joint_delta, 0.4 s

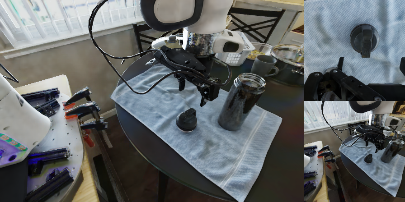R joints -2 21 -13 -136 15 157 -34, 488 -146 155, 2 0 -100, -11 99 0, 88. Camera 215 -395 483, 33 64 -69, 87 -49 -4

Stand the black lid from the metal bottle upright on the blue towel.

R507501493505487485518499
